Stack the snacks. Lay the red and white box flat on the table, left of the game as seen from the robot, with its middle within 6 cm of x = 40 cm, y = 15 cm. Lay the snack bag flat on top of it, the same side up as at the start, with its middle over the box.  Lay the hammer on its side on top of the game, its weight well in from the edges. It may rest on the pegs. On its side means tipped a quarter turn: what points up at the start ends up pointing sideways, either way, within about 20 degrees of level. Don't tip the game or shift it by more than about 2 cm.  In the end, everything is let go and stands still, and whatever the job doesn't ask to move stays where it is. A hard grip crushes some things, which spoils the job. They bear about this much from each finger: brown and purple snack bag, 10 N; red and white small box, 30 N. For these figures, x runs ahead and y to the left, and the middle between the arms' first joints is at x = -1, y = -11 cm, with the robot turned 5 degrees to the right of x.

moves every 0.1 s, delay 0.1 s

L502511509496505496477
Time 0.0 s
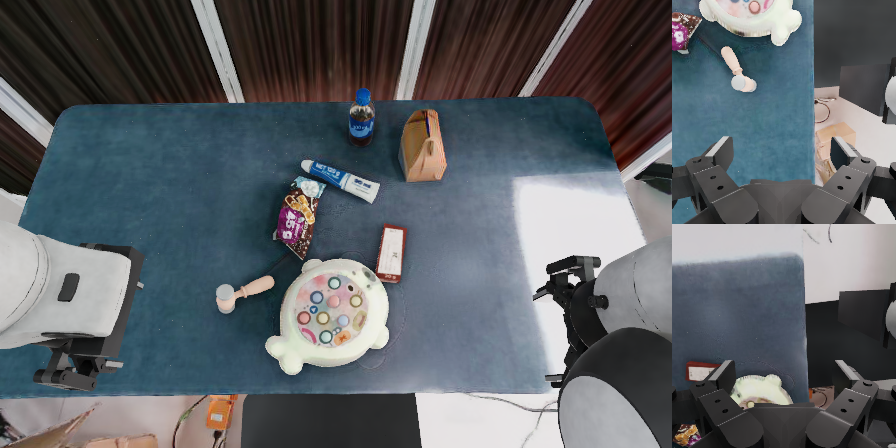C566 R559616265499600500493500400085e554530147 L432615270499600501495501400085e429529155

L503521518491511492477
L503528527488512490481
L503525528489512491490
L505521524490512491500
L505521522489512490500
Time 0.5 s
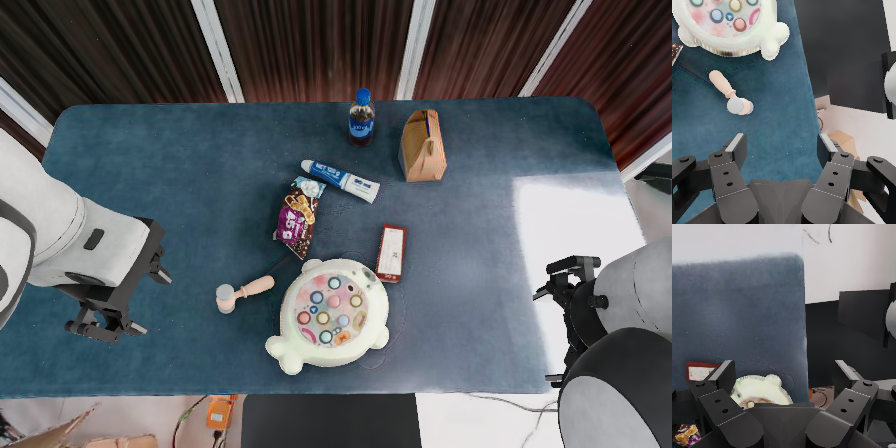C566 R559616265499600500493500400085e554530147 L434628280512598482473486405062e428524180

L504523524489513490500
L504524525489513491500
L504523524489512491500
L503522524489512491500
L503522525489512491500
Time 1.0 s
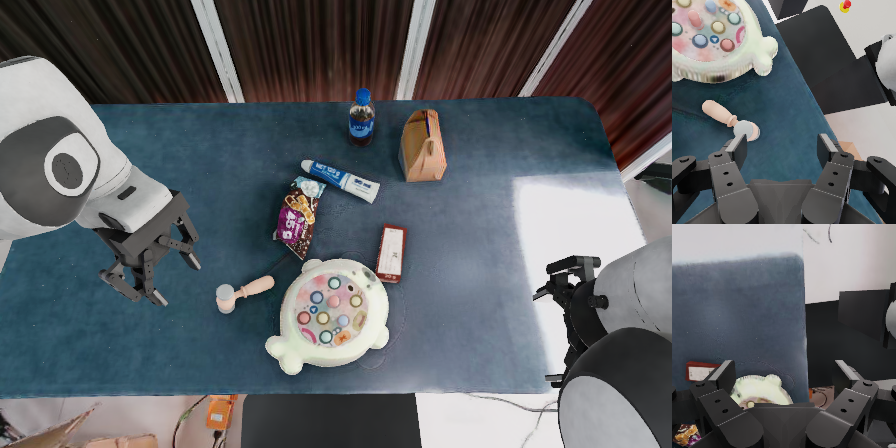C566 R559616265499600500493500400085e554530147 L436641291521589459448475418062e430527212

L503523525489512491500
L503523524489512490500
L502523524489512490500
L502512515493507495500
L502511513494506496500
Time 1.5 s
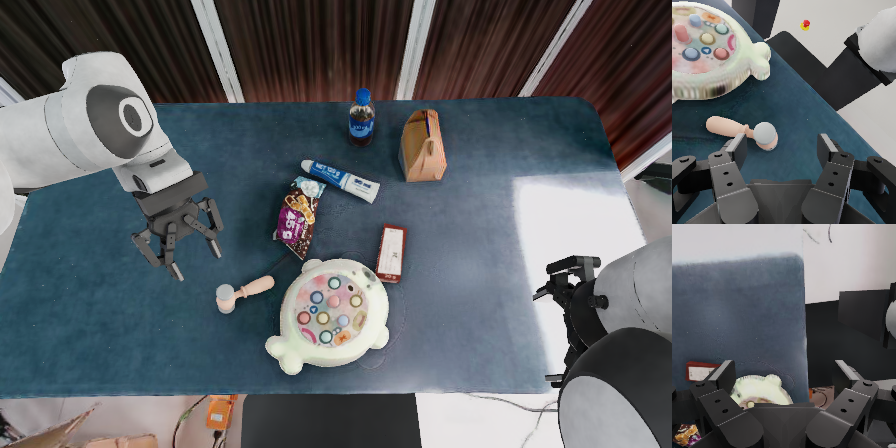C566 R559616265499600500493500400085e554530147 L437654302523576439429470436062e432541239

L503509510495507494500
L501516513493507494500
L500514510496504497500
L501507504497504498500
L501503501497504497500
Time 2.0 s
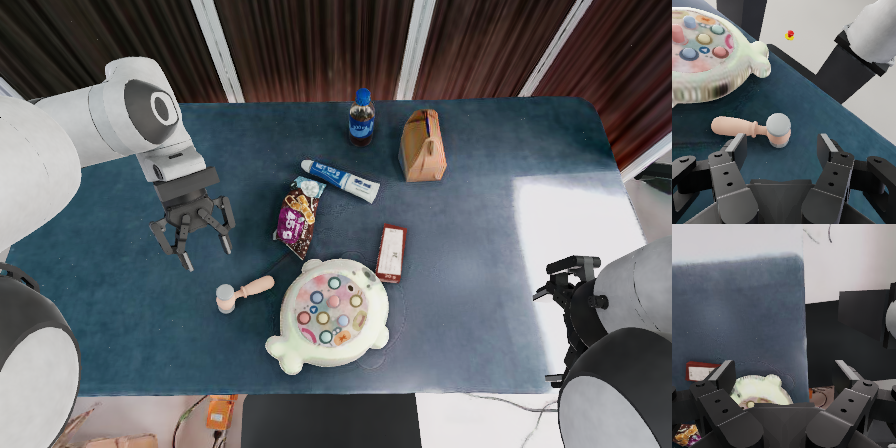C566 R559616265499600500493500400085e554530147 L438659306522570432421471446062e432552250

L501508500496504497500
L501511502497503498500
L501507502497503498500
L501504502497503498500
L500507502497503498500
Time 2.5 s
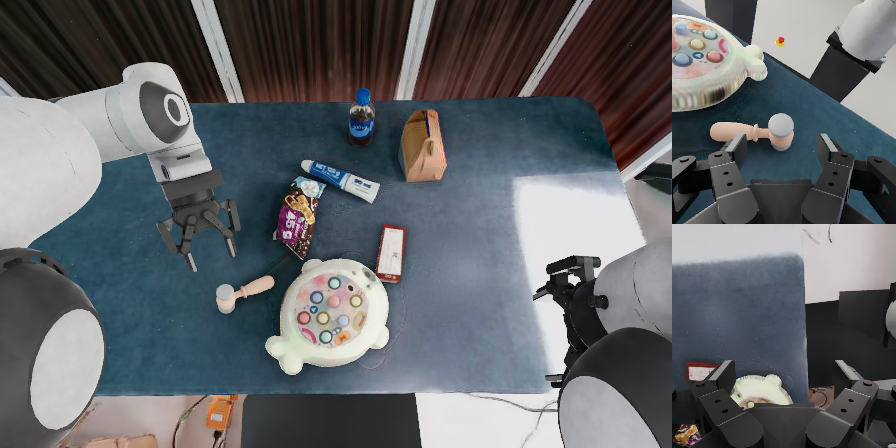C566 R559616265499600500493500400085e554530147 L439663306520564426417472452062e432557254

L499506501498502498500
L500502501
hold
hold
hold
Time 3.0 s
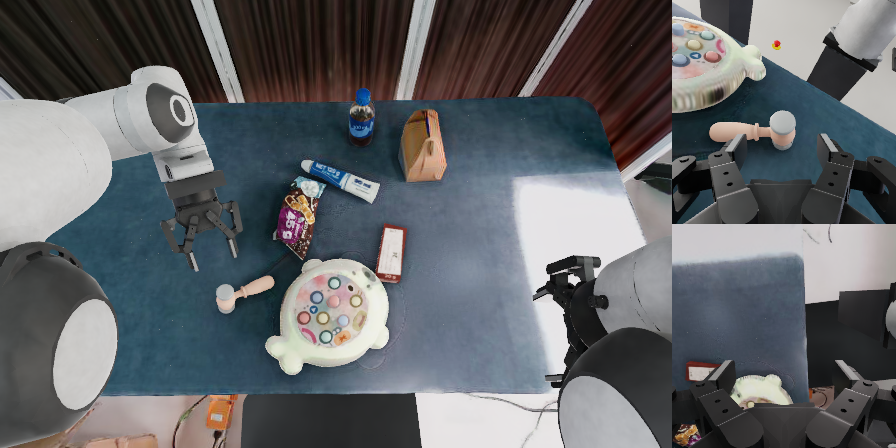C566 R559616265499600500493500400085e554530147 L439664306520563425415473454062e432559255

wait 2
L503510489
L506519477500501500500
L505517480
L504512485
L503510487
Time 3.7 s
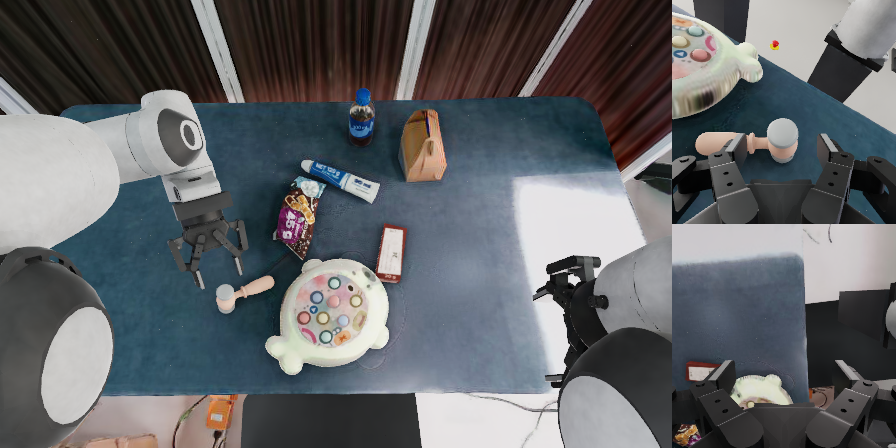C566 R559616265499600500493500400085e554530147 L441670299520563425415472455062e433557254

L504514483
L504513486
L502504496501500500460
L501499499501500500460
L500500500501500500460
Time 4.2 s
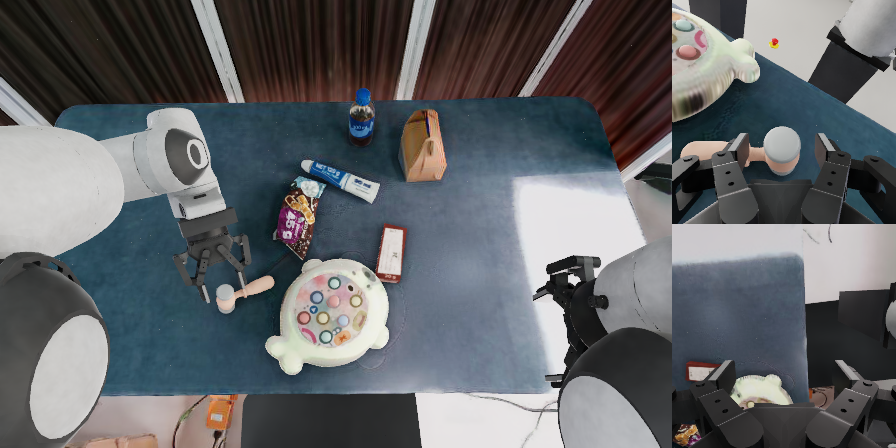C566 R559616265499600500493500400085e554530147 L442675294519563425415472455054e434556253

L500501499500500500460
L500501499500500500460
L500500500500500500469
L500500500500500500469
L500500500500500500469
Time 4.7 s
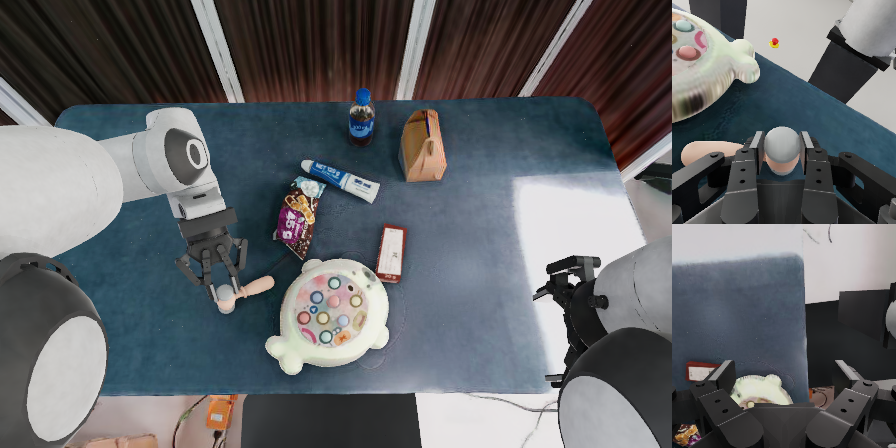C566 R559616265499600500493500400085e554530147 L442674294519563425415472455031e434555252

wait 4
L500493500
L500485500
L500474500
L500470500
L500482499
L499496499
